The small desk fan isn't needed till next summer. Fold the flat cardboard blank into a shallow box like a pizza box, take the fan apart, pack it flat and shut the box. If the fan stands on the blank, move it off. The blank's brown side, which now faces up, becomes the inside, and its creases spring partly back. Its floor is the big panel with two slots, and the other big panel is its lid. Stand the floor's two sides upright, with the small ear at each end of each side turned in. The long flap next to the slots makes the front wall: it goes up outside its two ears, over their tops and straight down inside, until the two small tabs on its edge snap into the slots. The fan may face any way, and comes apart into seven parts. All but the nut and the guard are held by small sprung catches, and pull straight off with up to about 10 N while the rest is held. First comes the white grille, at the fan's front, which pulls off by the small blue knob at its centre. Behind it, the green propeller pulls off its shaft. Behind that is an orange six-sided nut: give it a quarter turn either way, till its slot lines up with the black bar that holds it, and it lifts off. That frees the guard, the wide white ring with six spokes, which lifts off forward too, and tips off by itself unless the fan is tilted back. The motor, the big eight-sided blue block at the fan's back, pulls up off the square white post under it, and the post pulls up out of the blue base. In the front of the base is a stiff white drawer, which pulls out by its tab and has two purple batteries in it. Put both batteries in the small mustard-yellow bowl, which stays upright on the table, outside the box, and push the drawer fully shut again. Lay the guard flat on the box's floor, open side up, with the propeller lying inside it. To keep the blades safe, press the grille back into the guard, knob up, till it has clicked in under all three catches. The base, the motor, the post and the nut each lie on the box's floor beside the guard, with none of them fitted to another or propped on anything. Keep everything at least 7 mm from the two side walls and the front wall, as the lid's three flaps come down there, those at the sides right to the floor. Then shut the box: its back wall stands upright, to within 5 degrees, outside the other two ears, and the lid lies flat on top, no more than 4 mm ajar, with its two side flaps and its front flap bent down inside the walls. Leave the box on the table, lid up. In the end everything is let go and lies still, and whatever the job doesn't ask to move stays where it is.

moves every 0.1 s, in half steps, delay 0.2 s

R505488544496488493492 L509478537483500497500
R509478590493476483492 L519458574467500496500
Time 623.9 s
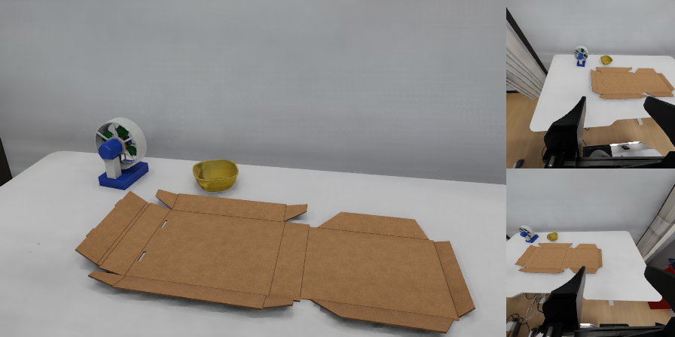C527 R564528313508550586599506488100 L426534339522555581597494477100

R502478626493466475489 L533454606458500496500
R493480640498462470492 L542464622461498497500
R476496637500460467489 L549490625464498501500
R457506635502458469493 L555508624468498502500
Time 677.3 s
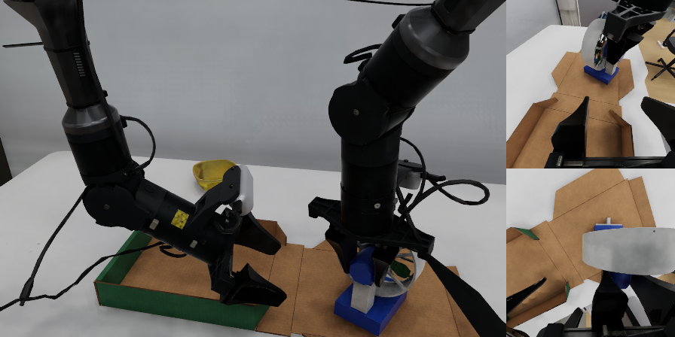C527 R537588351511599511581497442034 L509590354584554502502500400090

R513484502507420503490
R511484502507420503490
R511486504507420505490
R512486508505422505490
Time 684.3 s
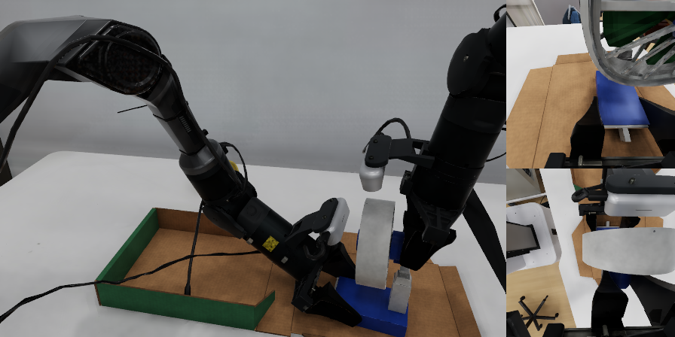C527 R548580351483598505535502594034 L538605356579553471466499406064

R506496509 L496508501
R504496507 L496508501
R503498506 L496508501
R501500504 L498506500
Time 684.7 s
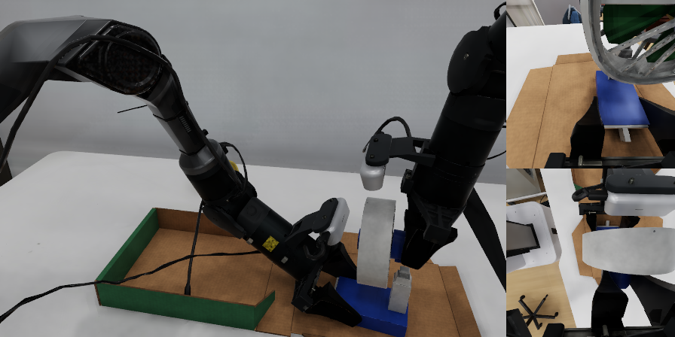C527 R548580351484599505534501594034 L538605356579553471466499406064

L498506498
L498504498
L498504498
L498504498
L498504498
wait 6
L500502500
L500500500
L500500502500500500519
L500500502500500500519
L500500500500500500516
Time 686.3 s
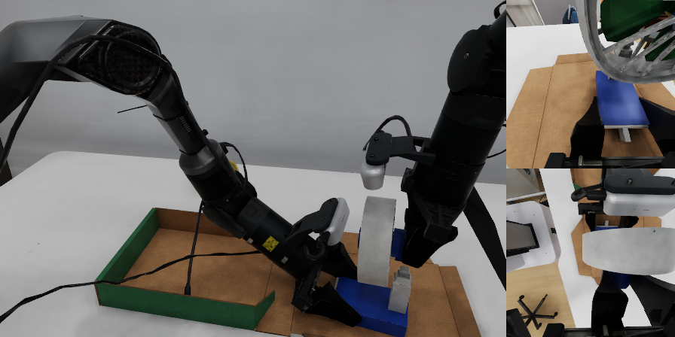C527 R548580351484599505534501594034 L538605356579553471466499406065

L500500500500500500500
L500500500
hold
hold
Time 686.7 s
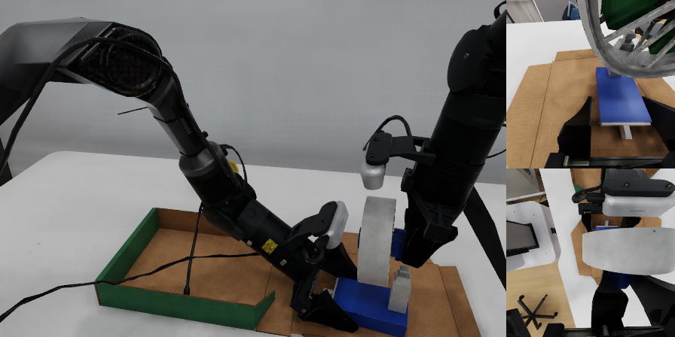C527 R548580351484599505534501594034 L537607356579555471466499406082

hold
L489484504
L475472509
L446452517
L424434527
L404416529501500496489
L397402526502500491489
L397394516502504487483
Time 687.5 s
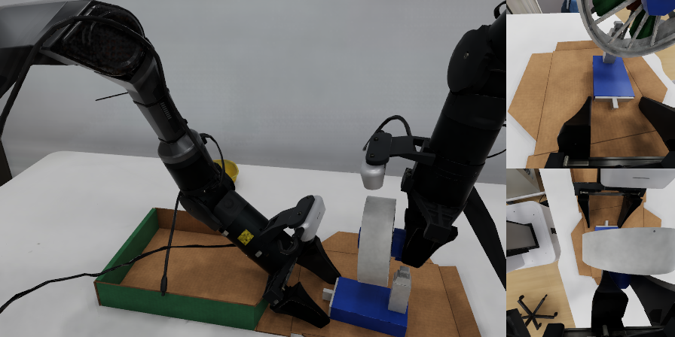C527 R548580351484599505534501594034 L526605359576559472467497406079

L398394510502506487488
L429408504517484491494
L459420498530462496500
L479430496546452507500
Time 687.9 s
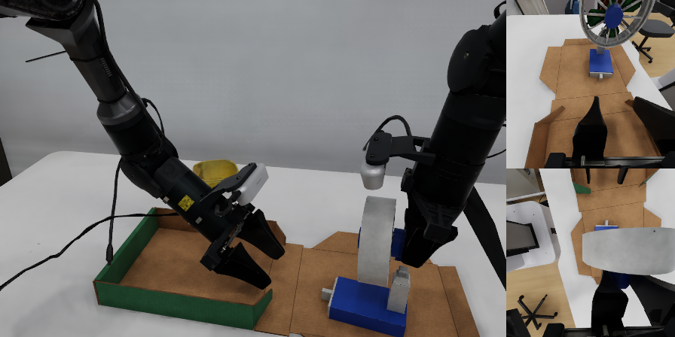C527 R548580351484599505534501594034 L506594362575560474470497405060

L485432505554448516500
R462492505 L481428506548450527500
R423484513 L478428511538450529500
R434488509 L485440505520462520500
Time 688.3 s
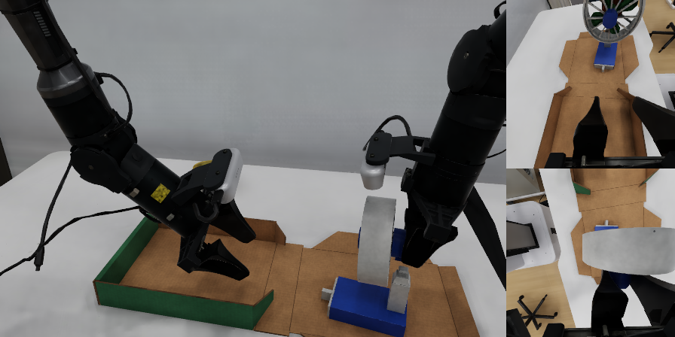C527 R547580351484599505534500594034 L498587360570571507492518402060

R437500502520496498490 L481442496495460515495
R440510495538490497490 L476438490474450513495
R418516496558486507490 L476432490461444510500
R404512500567484521490 L482432491452442505500
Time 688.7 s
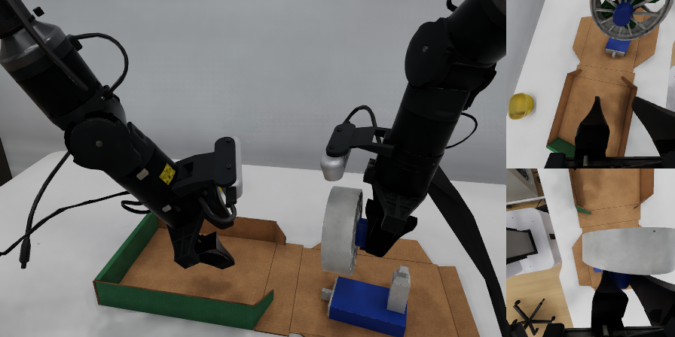C527 R536578354485598512533494594034 L491582359550583526509525404056

R396512502564486536490 L491436487444448493500
R393508503558486548490 L496440489439452481500
R390508499541490561490 L501442494441458469500
R391512493526490572490 L506442497443458460500
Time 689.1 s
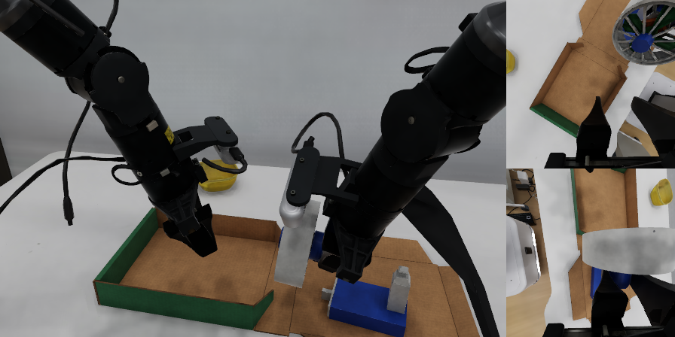C527 R521581353472586542527465590034 L485577356534593513538499407055

R394510488509492580490 L508442500448460453495
R399508485498492584490 L509444504452458450495
R434500486495496558490 L505446505455458448500
R470494492496498533490 L503450504457456447500
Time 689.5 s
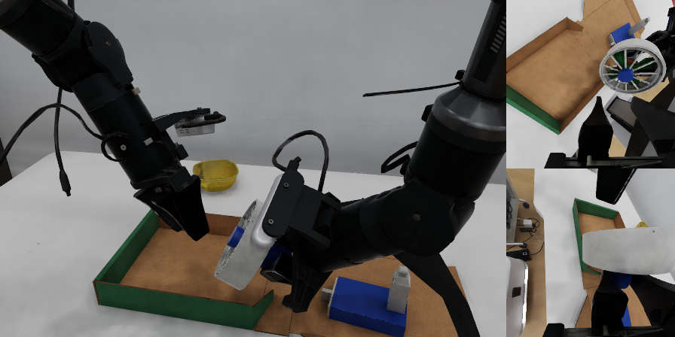C527 R503585353442563551537465586034 L482572354548587489556460427052

R492490500500500512490 L505462507476470462500
R498494500 L509472513494482479500
L509482515504492491500
L507486515507496495500
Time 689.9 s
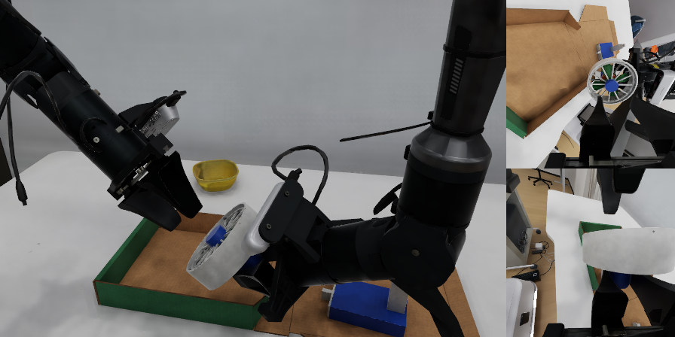C527 R497585352431553549542474587034 L481567352569570482556432452051

L507488513507496496500
L507488513507496496500
L505488513506496497500
L502490512506498499500
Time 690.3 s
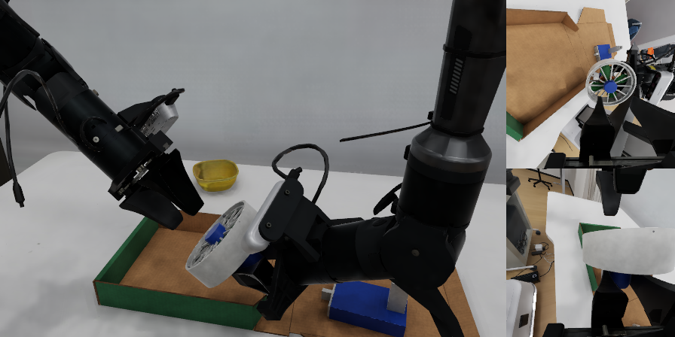C527 R497584352430551549542474587034 L482567352571569482555431453051

R504502497 L502494510
R504502497 L502496508
L501496506
L501496506
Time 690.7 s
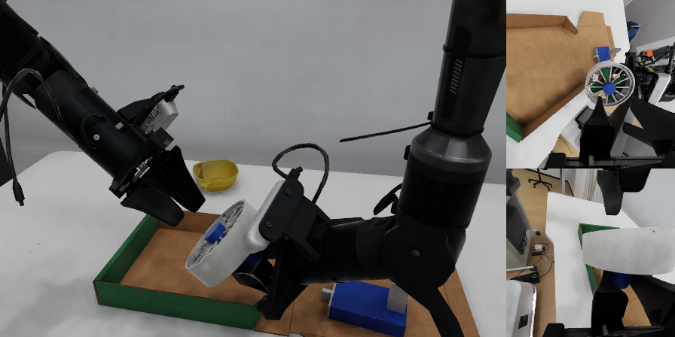C527 R497584352430551550542474587034 L482566353571568484555431453051

L501498504
hold
hold
hold
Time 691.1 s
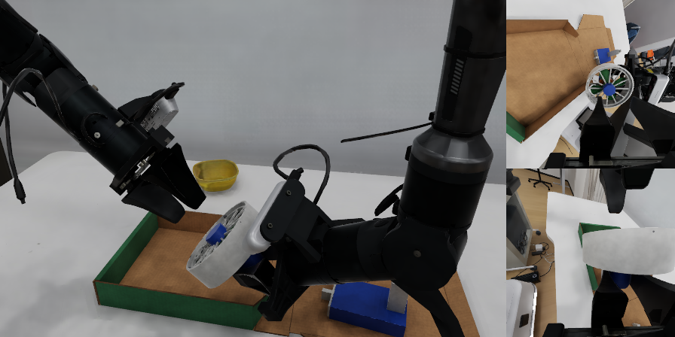C527 R497584352430552549542474587034 L482566354571568485555432452051

L515518495502498500500
L533534492504496499500
L537542489
L530544486
L522536486
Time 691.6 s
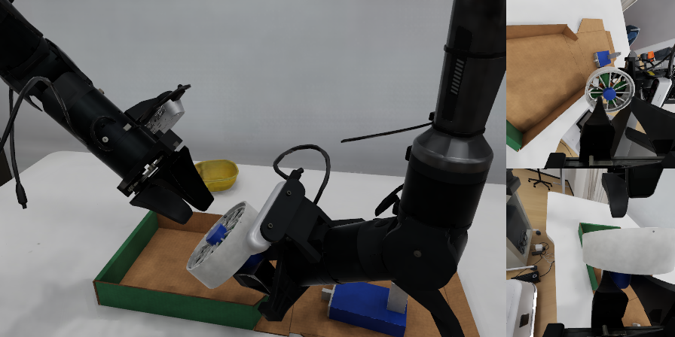C527 R497585352430552549542474587034 L485567354572568488555433451051

L515532485
L513528485
L511526486
L506520487
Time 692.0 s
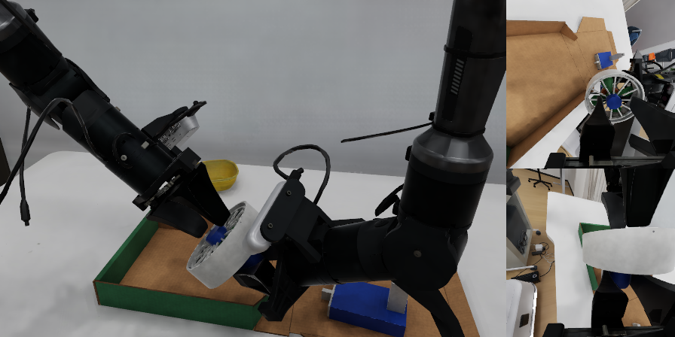C527 R497585352430552549542474587034 L489572354572568489556433451051

L502516487
L500512488
L500512488
L500512488
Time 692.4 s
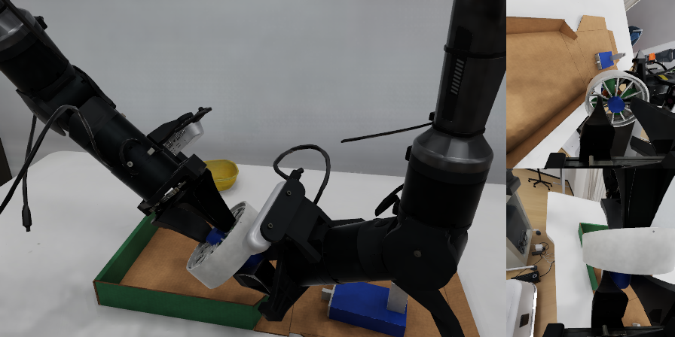C527 R497585352430552549542474587034 L490573354572568489556433451051

L498512488
L498510490
L498506492
L499504494
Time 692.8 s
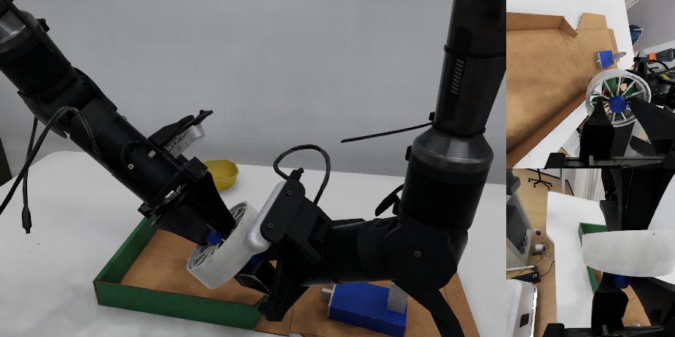C527 R497585352430552549542474587034 L490574353572568489556433452051

L499504494
L499504496
L499502496
R499498504 L497502496
R499498504
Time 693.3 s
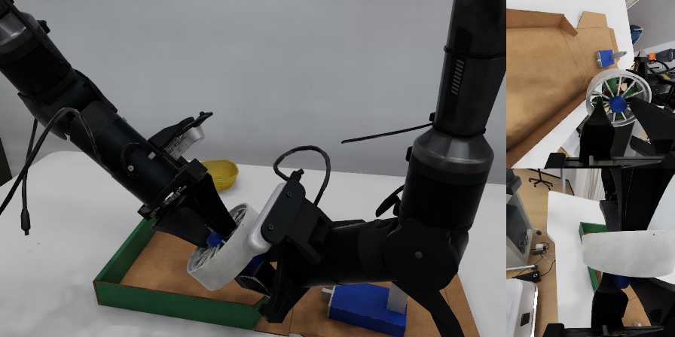C527 R497585351430552549542474587034 L490574353572568488556433452051

R498498502
R499498504
R498498502
R498498502
R498498502
R498498502
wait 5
L502498502500500498460
L502498502500500498460
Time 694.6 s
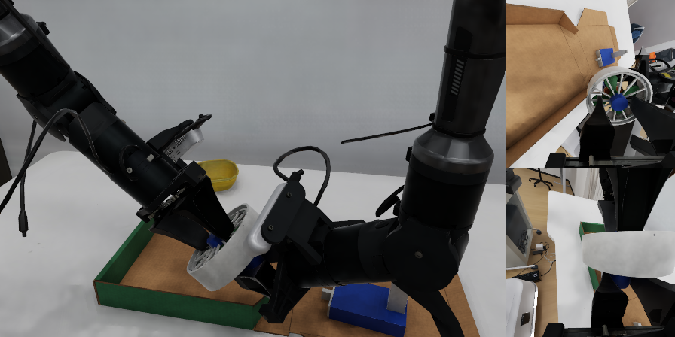C527 R497585351430552549542474587034 L490575352572569488556433452051

L500498502500498500464
R498496500 L501500504500498500476
R498496500 L501500504500498500476
L501500504500498500476
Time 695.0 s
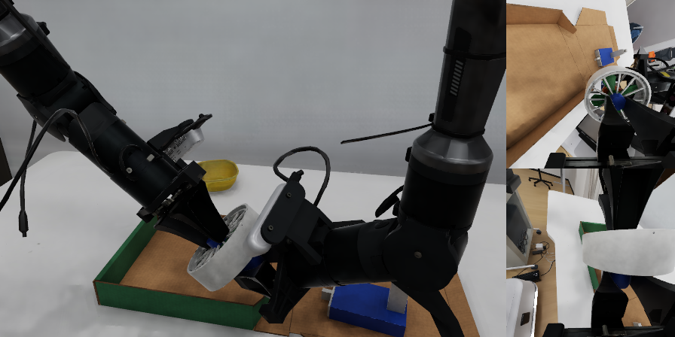C527 R498585352430552549542474587034 L490574352572568487556432452025

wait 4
R502500500 L494496503
R504504499498500498490 L491492504
R506506499 L489488504
R508510498495502497490 L484486503
R509512496495502497490 L480480504
R511514494495502495490 L478478504
R513516491493502493490 L476476503
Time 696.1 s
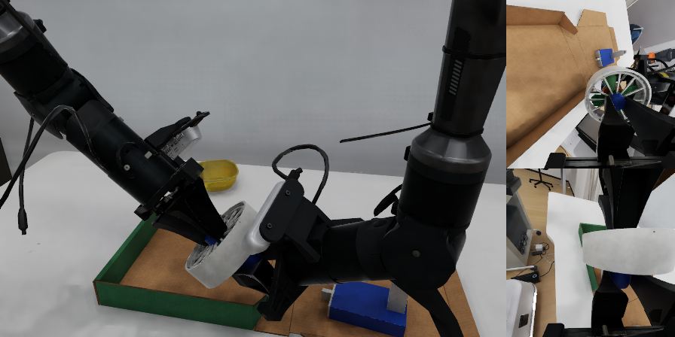C527 R497584352429551549542474587034 L489574352572568487556432453025

R517522491492504491490 L472476503
R520526490490504492490 L478482504
R522530489490504490490 L482490503
R518526488490502492490 L492494500
